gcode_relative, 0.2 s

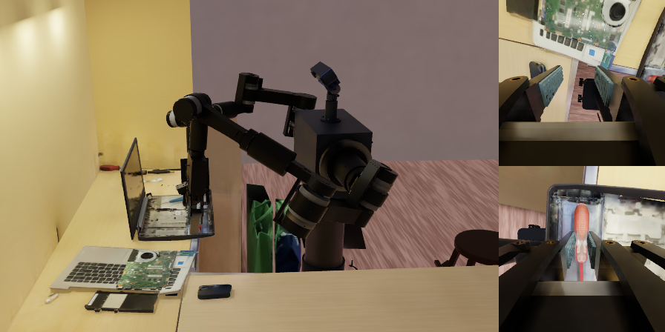R 508 44 30, 1 36 -93, 100 0 1, 19. L 530 325 149, 9 0 -100, 8 -100 1, 47. Base. Camera 575 1724 832, -14 -93 -34, -99 14 0

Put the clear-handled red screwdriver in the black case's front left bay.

T1 G91 G1 X0.0 Y-0.5 Z-0.8 A0.1 B-0.1 C-0.3 S33.9
T2 G91 G1 X0.0 Y0.0 Z0.0 A0.0 B0.0 C0.0 S47.6
